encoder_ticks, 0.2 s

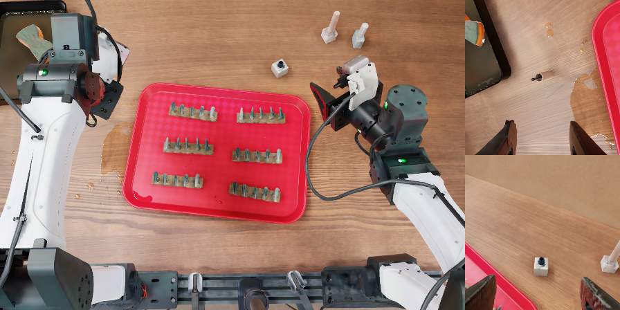R joints 5 73 32 20 -23 -11, 372 -158 194, 84 45 -31, 48 -87 4, 59. L joints -1 87 80 -57 -14 28, 361 286 205, 41 23 -88, -36 -85 -38, 38. Camera 20 34 891, 29 -1 -96, -3 -100 0
2100,2875,2417,2279,1782,1927,59,2041,3043,2955,1398,1889,2371,38

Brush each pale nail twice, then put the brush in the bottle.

2109,3001,2488,2314,1741,1897,59,2052,3190,3102,1320,1843,2443,38
